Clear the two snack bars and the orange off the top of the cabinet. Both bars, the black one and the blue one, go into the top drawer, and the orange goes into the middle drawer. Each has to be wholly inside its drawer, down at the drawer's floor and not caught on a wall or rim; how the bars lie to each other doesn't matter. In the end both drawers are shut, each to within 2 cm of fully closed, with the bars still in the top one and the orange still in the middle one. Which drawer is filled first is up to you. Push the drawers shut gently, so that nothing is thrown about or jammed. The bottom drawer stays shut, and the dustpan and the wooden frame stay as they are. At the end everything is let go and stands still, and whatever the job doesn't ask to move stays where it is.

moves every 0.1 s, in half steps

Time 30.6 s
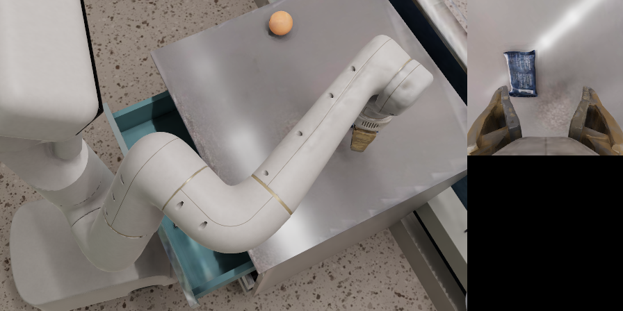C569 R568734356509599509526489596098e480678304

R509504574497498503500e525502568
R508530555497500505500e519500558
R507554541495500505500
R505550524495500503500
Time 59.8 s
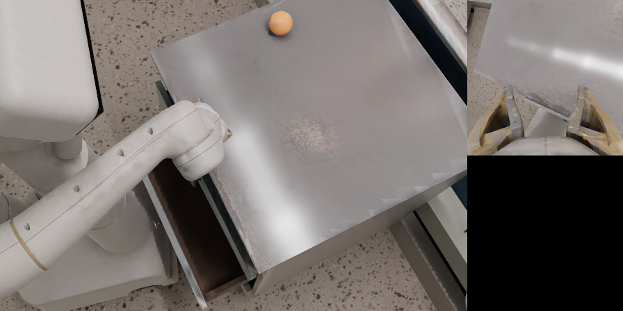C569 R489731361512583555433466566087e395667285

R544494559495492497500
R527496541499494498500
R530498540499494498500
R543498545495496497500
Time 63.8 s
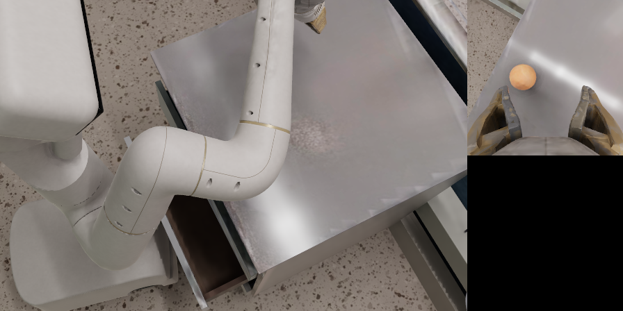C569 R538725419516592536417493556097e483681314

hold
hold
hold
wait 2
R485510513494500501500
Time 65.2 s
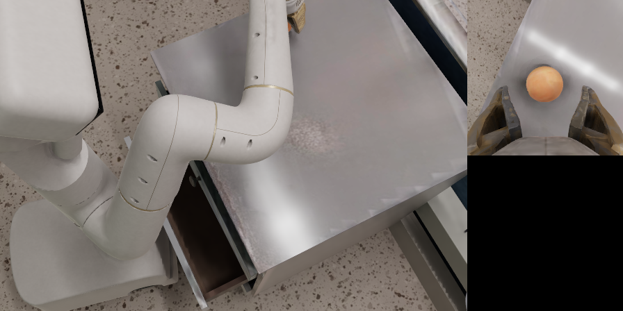C569 R528741430508598519418496557097e488683330

R505536505
R505534505
R501520502500500502460
R500510500500500502460e495494505
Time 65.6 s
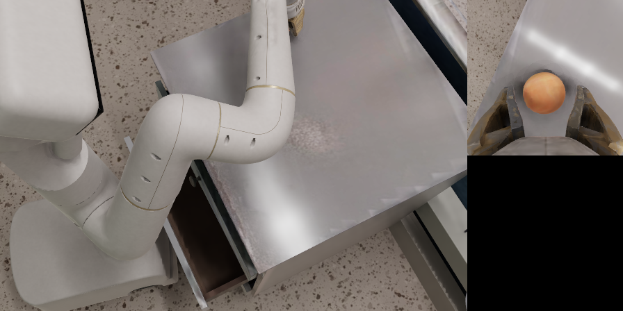C569 R529746431508598519418496557074e489684331

R500502500500500500460e493492503
R502498500500500500460
R500498500500500500460
R500500500500500500460
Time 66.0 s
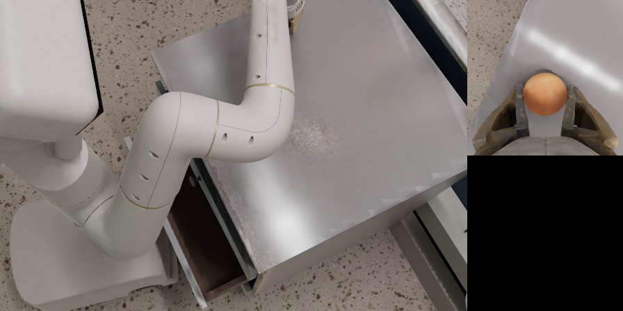C569 R529746431508598519418496556057e488683331

R502502499500500500460
R499476494
R495452486
R487434474
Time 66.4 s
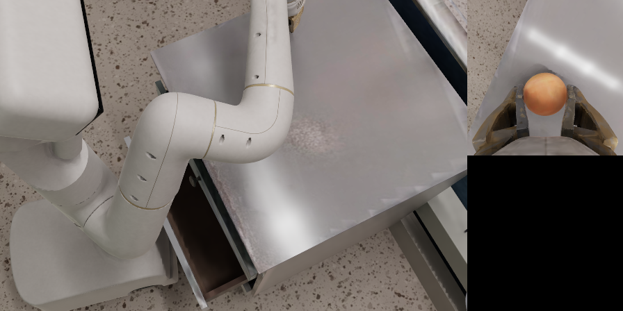C569 R528741428507598518418496557057e487682330

R480434461
R488458473e472474477
R496482491e483484494
R498496500
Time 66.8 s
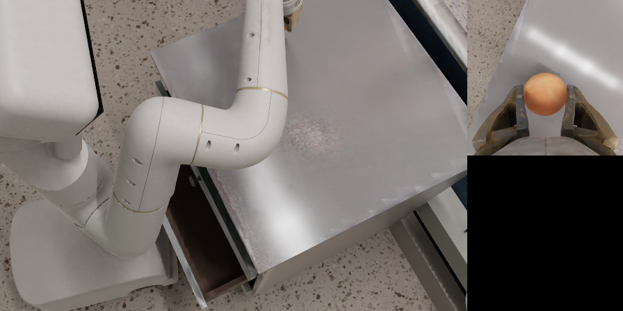C569 R526734424508598518418496557057e483678326

hold
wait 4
R489500477
R476500453498502500490
R471494438
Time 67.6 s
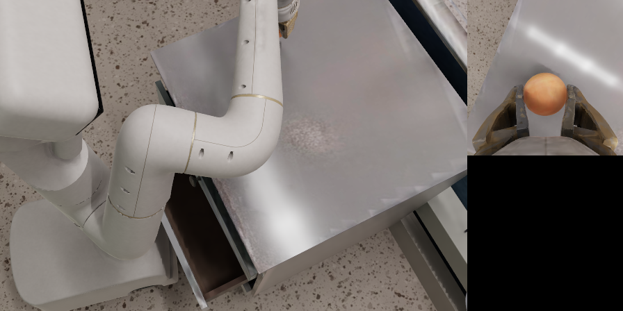C569 R523734418508598518418496557057e480676321

R468494435498500500490
R468496433
R483496459498500500490
R483494459e466480470
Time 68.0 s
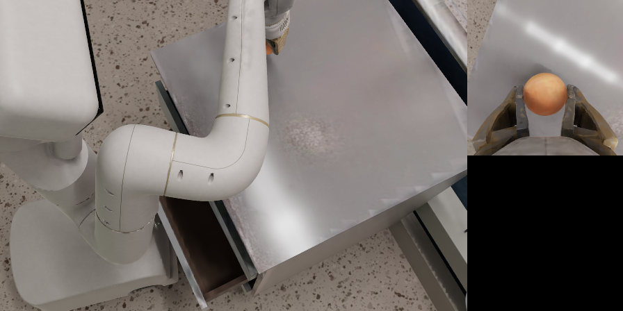C569 R517734407507598516418497557057e473673311

R471500446498502500490e454478459
R468492433497502497490
R479494456
R481496459
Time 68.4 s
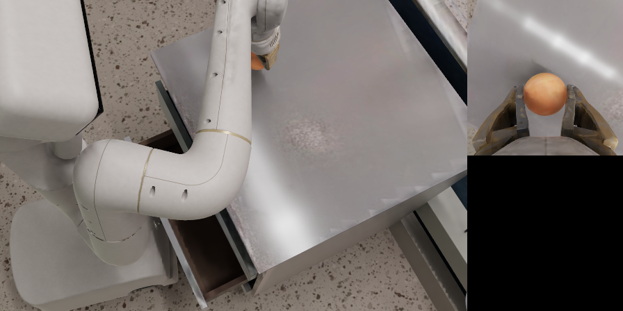C569 R512734397508599514418498557057e465670303

R472500444498500500490
R468496433
R479496458
R479496456499502498490
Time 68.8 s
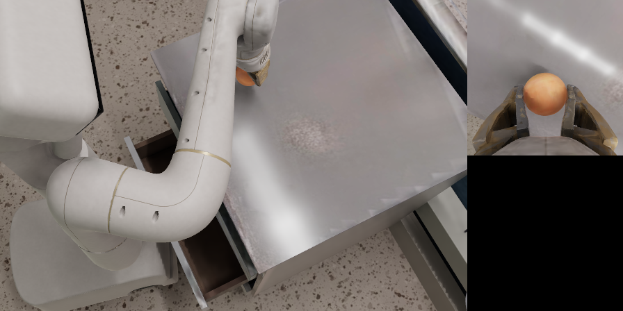C569 R507734386508599513418499557057e456668295

R472498444
R468494433496500499490
R479496456
R479498458
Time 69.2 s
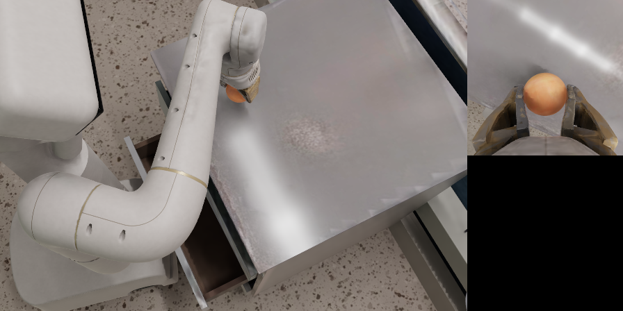C569 R502734376508599511418500557057e446667288

R472500444
R468496433498502500490
R479496458
R479496458499502498490
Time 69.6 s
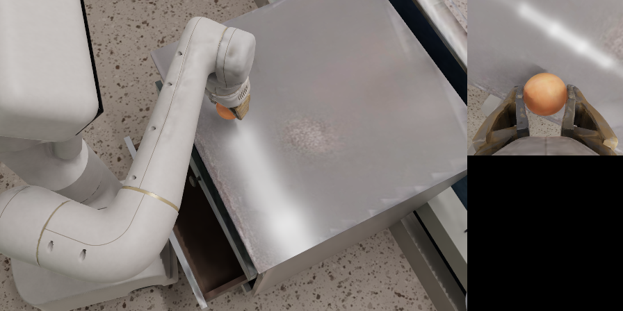C569 R496734365508599510418501557057e435666282

R472500444496500499490
R468496433
R479498456
R479498456499504498490
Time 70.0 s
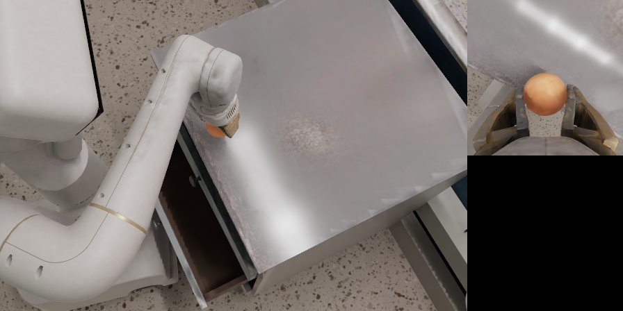C569 R491734355508599508418502557057e424666277

R472500444
R468496433498502500490
R481496457
R479498456499502498490
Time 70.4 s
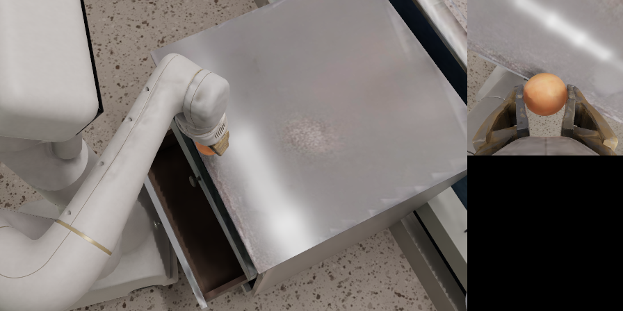C569 R486734344508599507418503558057e412667274

R472500444496500499490
R468496433
R479498458
R481504457499502498490
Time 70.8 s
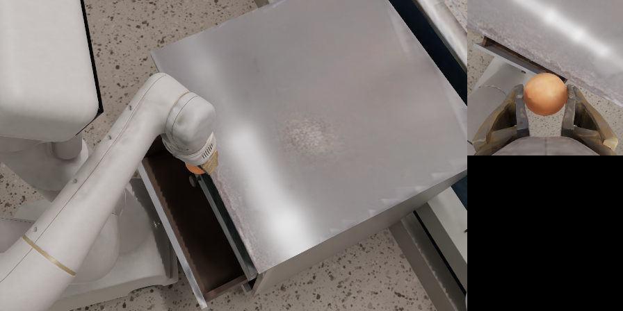C569 R480734334509599506418504558057e401669271

R476510443496502499490
R473510432
R481506457
R490520463498502500490
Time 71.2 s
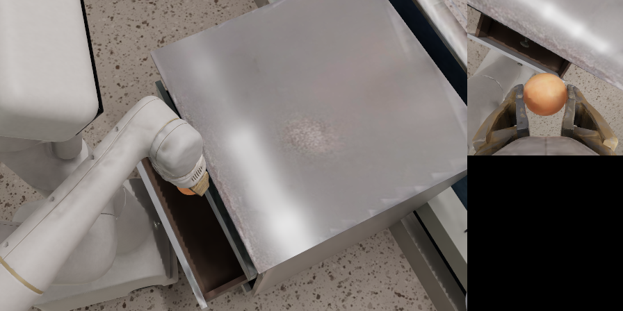C569 R476737323509600504419505558057e391671270

R492540455
R490548444496502499490
R492528463e472502508
R500534475e485498511
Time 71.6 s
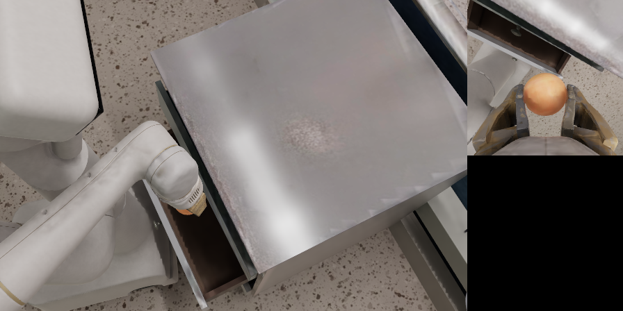C569 R475745315510600502419507558057e386672269

R506554473498500501490
R508566467495500503490
R505542479
R505542481498502500490
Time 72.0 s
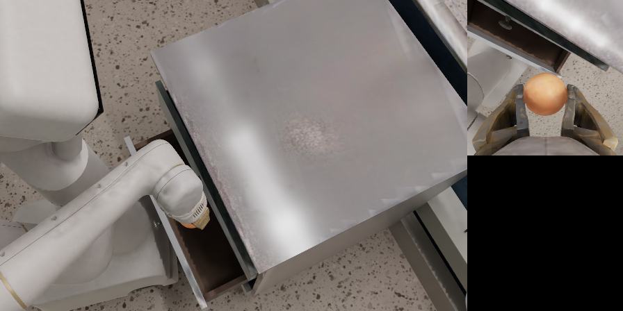C569 R476755310509600501419507558057e386672270

R510556476496500499490
R509566469
R506544483
R505544481
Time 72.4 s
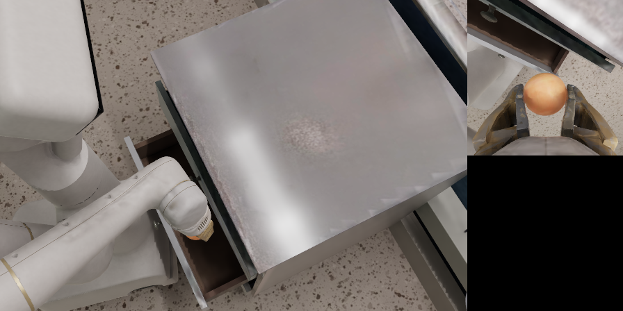C569 R478766306510600499419508558057e389671270

R510558476498502500490
R509568471496502501490
R504544482
R504544482
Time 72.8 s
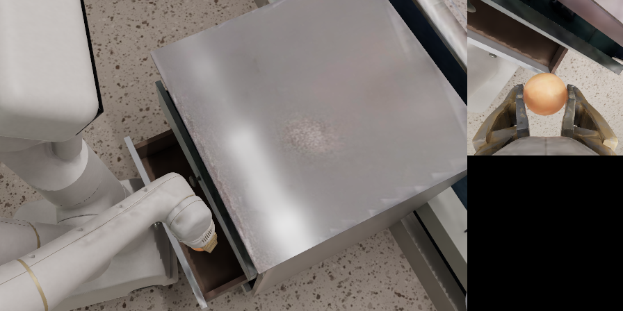C569 R480777301510599498419510559057e394670271

R509556478496500501490
R509568471
R506544483
R505544481
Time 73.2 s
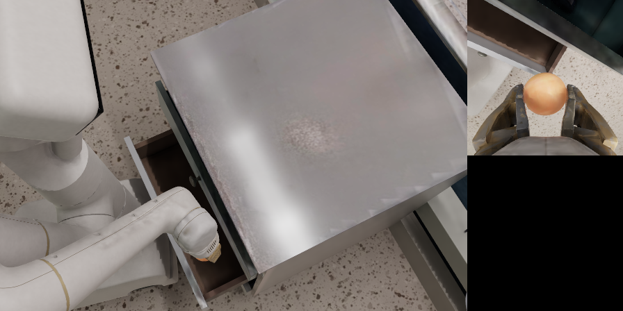C569 R482787297510599496419510558057e401668272

R510558476498500500490
R507570471496502501490
R502544482
R502546484497500503490
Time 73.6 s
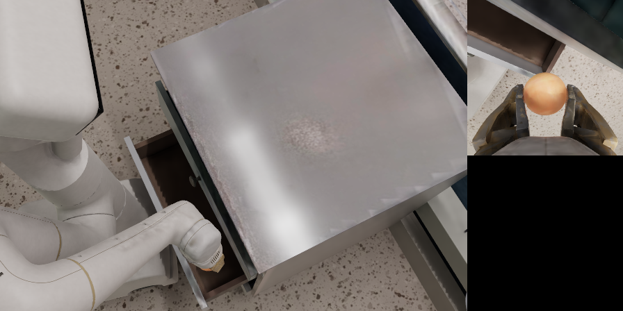C569 R484798292511599494420512559057e411667273

R506560481
R503572476495500503490
R502546484
R497548495
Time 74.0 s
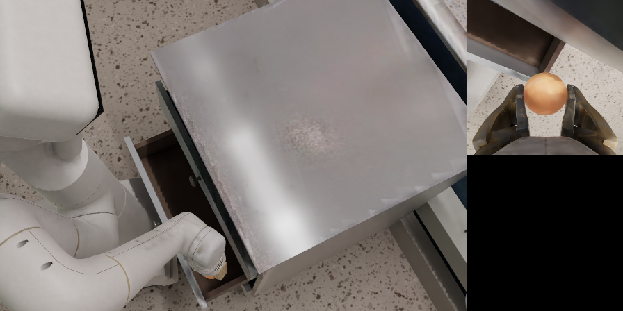C569 R485809289511599493420513559057e424666276

R500564500500500498490
R496576499
R494548499
R490548508502496500490
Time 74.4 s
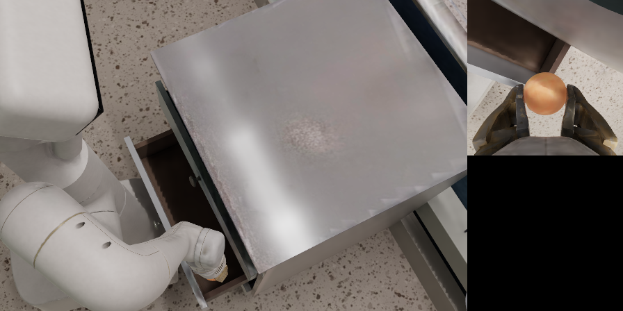C569 R486821290513599494421514559057e440667280

R492560519505498495490
R483572519504496499490
R485550511e550534481
R482550514504502501490e539544464
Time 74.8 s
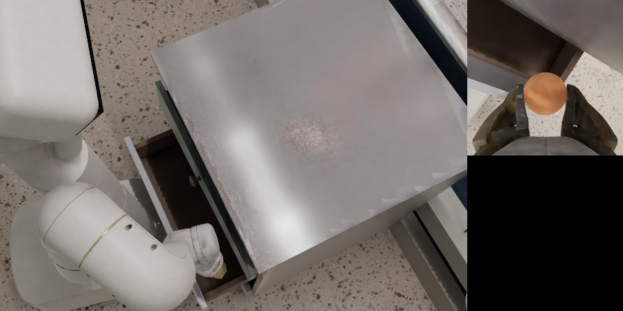C569 R485831293516599497420515558057e453673280

R487558528505502495490
R480570534507500497490
R482548523
R493548523506502499490e528566441
